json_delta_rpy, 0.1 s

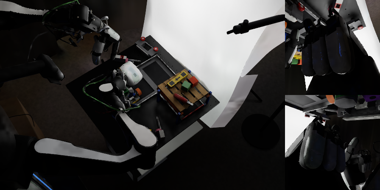R 406 67 98, 2 87 -50, -99 7 8, 82, tips 33 124 72, 35 17 80, 23 74 6, 39 72 -7, 54 70 -20. L 400 146 146, -30 -70 -65, 84 13 -52, 84, tips 31 -128 77, 33 -19 81, 19 -74 13, 34 -73 -1, 48 -73 -14. Camera 27 -540 1142, 33 39 -86, 76 -65 0

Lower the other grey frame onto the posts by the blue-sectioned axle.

{"right": {"position": {"x": -2.9, "y": -14.1, "z": 7.7}, "rotation": {"roll": -3.7, "pitch": 0.0, "yaw": 2.3}, "grip": 0.93}, "left": {"position": {"x": 19.1, "y": 2.5, "z": -9.5}, "rotation": {"roll": 5.2, "pitch": -3.9, "yaw": -1.7}, "grip": 0.84}}
